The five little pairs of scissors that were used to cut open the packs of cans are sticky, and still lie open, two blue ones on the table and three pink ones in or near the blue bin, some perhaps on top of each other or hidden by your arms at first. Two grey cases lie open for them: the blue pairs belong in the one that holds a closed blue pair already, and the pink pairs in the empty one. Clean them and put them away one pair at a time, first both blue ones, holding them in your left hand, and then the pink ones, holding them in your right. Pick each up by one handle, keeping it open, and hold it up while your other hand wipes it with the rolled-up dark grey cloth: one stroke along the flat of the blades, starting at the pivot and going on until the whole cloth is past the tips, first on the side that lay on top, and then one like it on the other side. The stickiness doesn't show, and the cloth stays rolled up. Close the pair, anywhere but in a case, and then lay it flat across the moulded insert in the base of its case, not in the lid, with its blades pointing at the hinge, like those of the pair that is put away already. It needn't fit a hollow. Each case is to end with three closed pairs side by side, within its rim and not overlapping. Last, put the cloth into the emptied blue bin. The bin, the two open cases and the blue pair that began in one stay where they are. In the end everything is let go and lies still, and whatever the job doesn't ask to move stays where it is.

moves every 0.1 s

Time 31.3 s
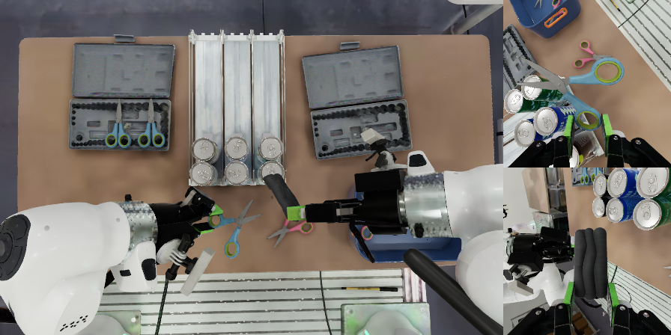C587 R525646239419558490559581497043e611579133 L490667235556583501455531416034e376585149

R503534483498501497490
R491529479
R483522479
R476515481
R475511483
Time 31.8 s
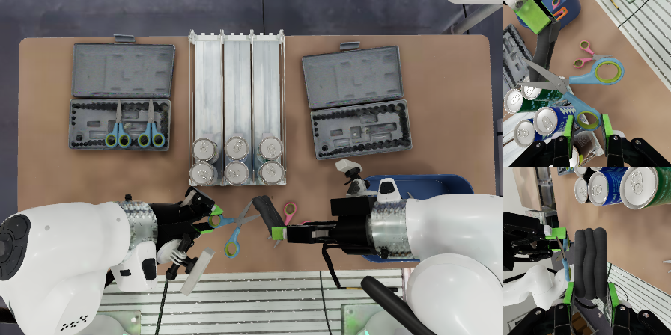C587 R519659228421560490560580496043e612580130 L490667235556583501455531416034e376585149

R477502488
R480496492
R487493497
R492494499
R496496500
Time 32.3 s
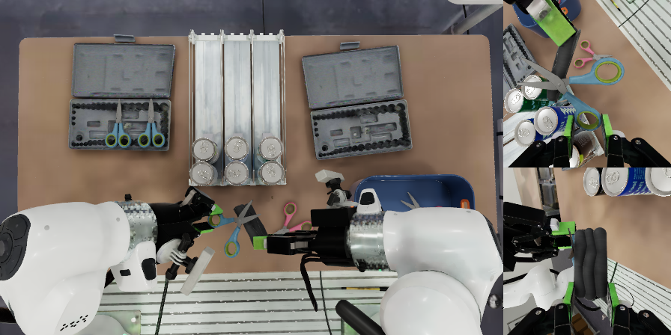C587 R512658225420560490560580496043e612580129 L490667235556583501455531416034e376585149

R496496500
R498495502
R500494503
R502494506
R503493509 L500502499
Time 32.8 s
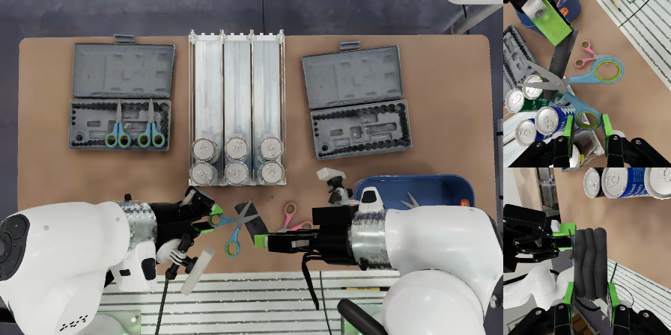C587 R512657226421560490561579496043e612580130 L490667235556583501455531416034e376585149

R503493509
R503494508
R503494509
R504494510
R504493510
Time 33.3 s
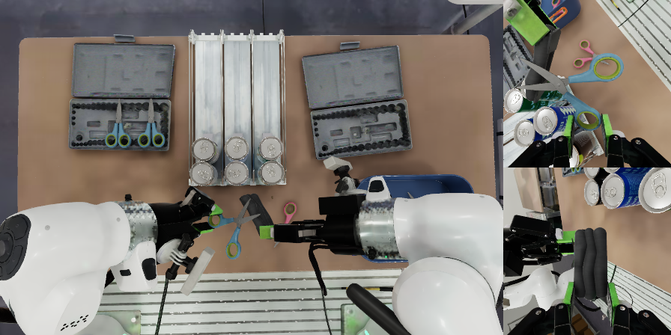C587 R515655230421560490561579496043e611579132 L490667235556583501455531416034e376585149

R505493510
R505493511
R505493512
R507491513
R510491513
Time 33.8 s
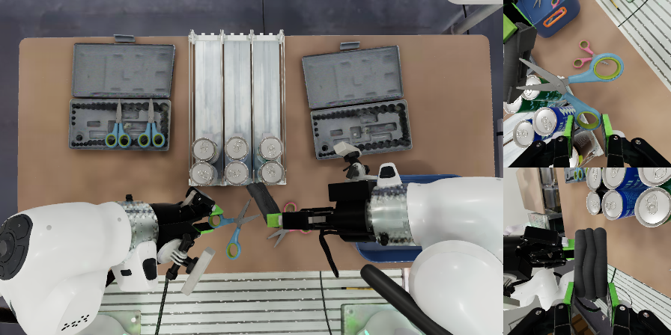C587 R518652236420560491560580496043e611579134 L490667235556583500455531416034e376585149

R513491513
R514491512 L500498501
R522493495501499501490
R530496477502498502490
R523501445502498502490
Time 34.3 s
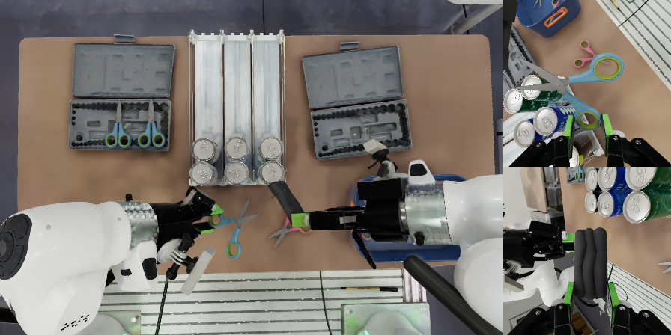C587 R529648233419558490558581498043e614581128 L490667235556583501455531416034e376585150

R509503426503498502490
R484505426
R469504439
R456505460
R453507474
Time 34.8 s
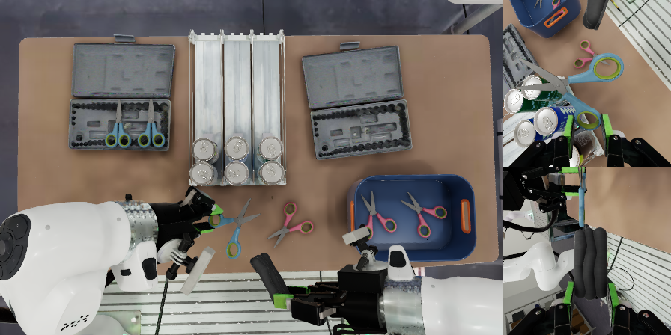C587 R518651201418557490557582501043e623591104 L490667235556583501455531416034e376585149

R463510496
R472513511
R478513520
R476513517
R483508510
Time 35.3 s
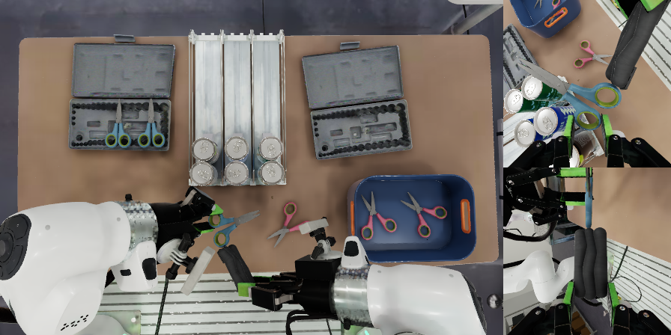C587 R504658205419557490557582501043e618584115 L490667235556583501455531416034e376585149

R491503506
R498499503
R499499502
hold
hold
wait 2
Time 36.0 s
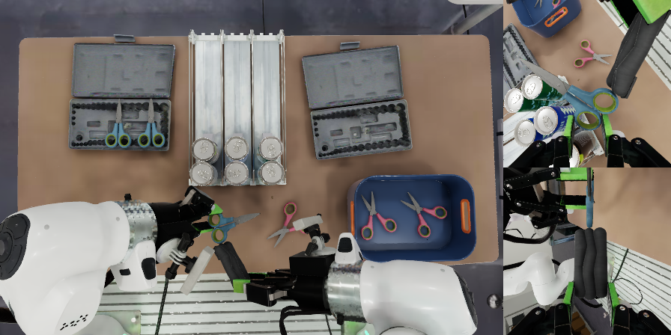C587 R503658206418557490557582501043e616583118 L490667235556583501455531416034e376585149

hold
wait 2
L493502503498497502490
L485504508496494503490
R498509503507495498490 L464509520493488508490
R495519503515489495490 L450512529490483511490
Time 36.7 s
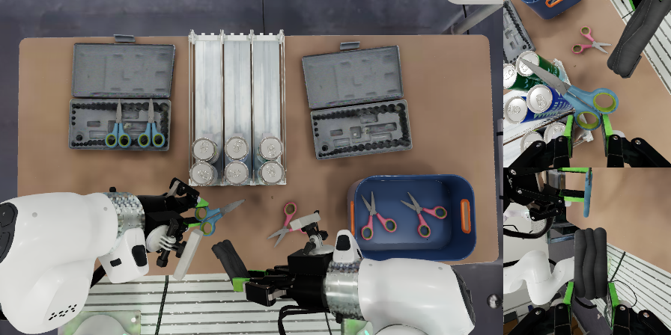C587 R502660207420559491558581511043e615583120 L480670239550586500466520408034e377585148

R490533510525483492490 L442514533490481513490
R487541513532476490490 L444513533491480512490
R487546514532473490490 L443515533492479513490
R488544515531472490490 L443515533492479512490
R488542515529471489490 L443516533493479512490
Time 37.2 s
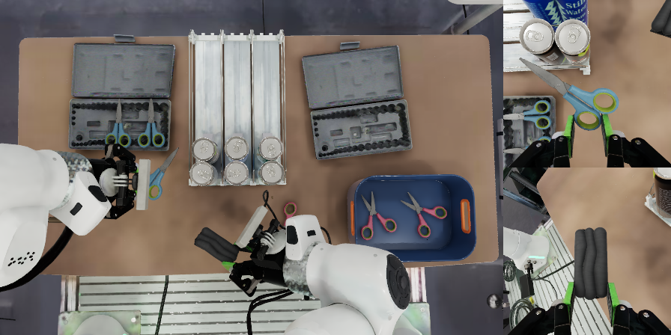C587 R496682214434575495545545577043e604579137 L449678254531595499502498400034e386582148

R487543513528470488490 L443518533494479513490
R487541514526470489490 L443518532495478513490
R489540514524470489490 L444518532496478512490
R492527510516479492490 L443519532497478512490
R494517506509487495490 L443520532497478513490
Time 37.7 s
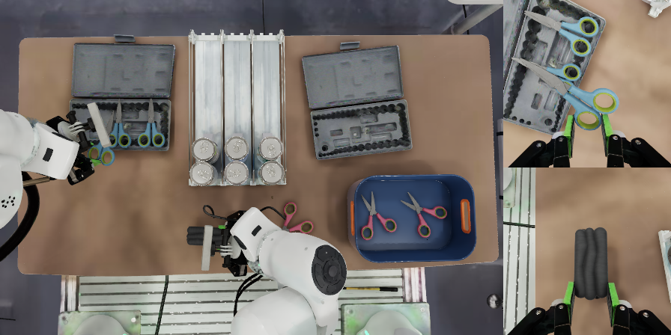C587 R490702220449586500504502600043e592581154 L418688269510600498544494410034e400582157

R499505502504494498490 L447520531498480512490
L451521529500481510490
L471521518501489506490
R500499498 L489521508501497502490
R500499498 L501511503
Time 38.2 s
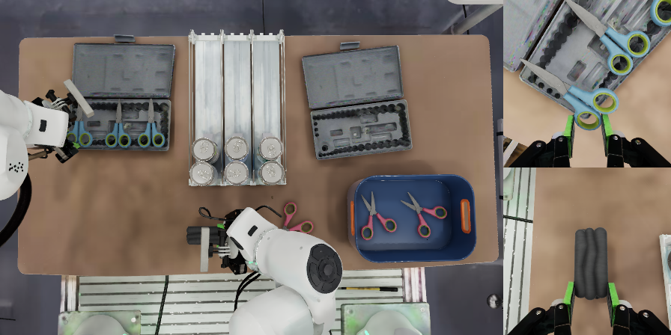C587 R490703221450587500501500600043e591581156 L403699277498600497562499422034e412586169

L497503503
L496498502
L497499501
L497499501
L498499501
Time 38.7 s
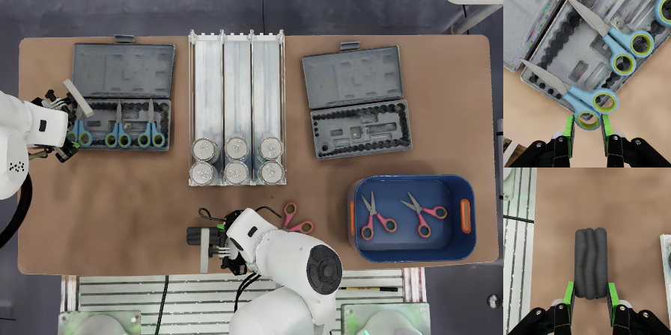C587 R490702220450587500501500600043e591581156 L402699278498600498563499422034e412586169

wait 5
R497506501 L500502500
R493512501 L500504500
R488520502 L500510500
R485522502 L501515501
R489516502 L501517501
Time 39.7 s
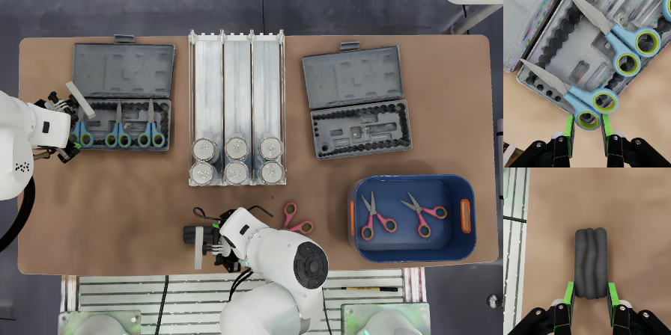C587 R486710220450587500501501600043e586584162 L402703277498600498563500422034e413587170

R492509502 L501515501500500501490
R496504501501500500520 L501509501500500500514
R496503501501500500520 L501506501500500500510
R498503501500500500520 L501503501500500500510
R499501501500500500513
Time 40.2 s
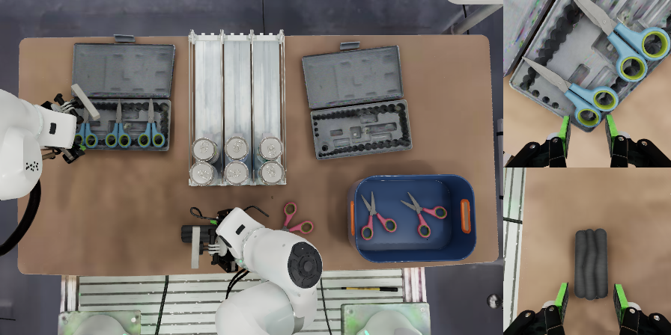C587 R485712220450587500501500600061e585585164 L402707277497600498562500422043e415588172

hold
hold
hold
hold
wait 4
R500489500 L501487499500501499500
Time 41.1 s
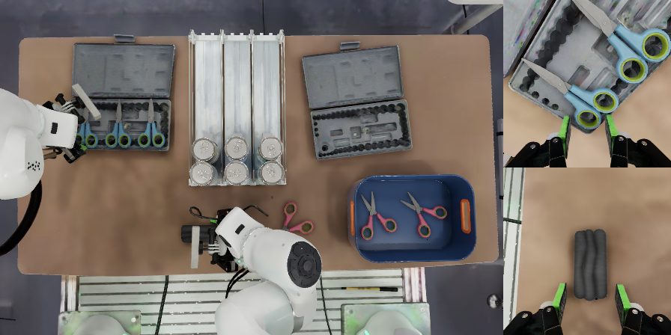C587 R484711221450587501501500600063e585584163 L402706278497600498562500422043e414587171

R501477500 L502474497
R519473499498503496486 L518476478500506495519
R539479499496506491486 L532489462500511491519
R556490500495508487488 L542502452501513488517
R559493501495509486500 L540502454502514488507
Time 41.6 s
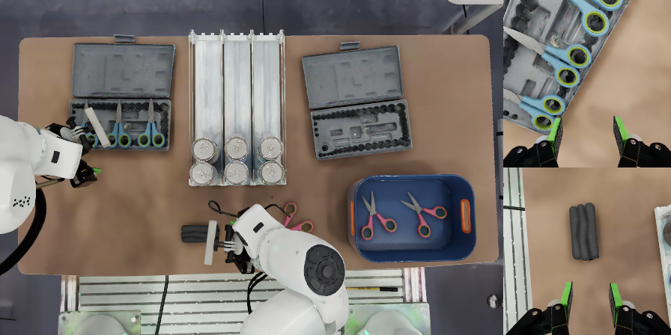C587 R500702222462592500511504599049e594580152 L417699264511599498548493413063e400582158

R562495501495510485500 L541500453503514488500
R561495501496511485500 L542501453503513488500
R561494500497511485500 L542501453504513488500
R561494500498511485500 L542501454504513488500
R558495500498510486500 L543501454505513488500
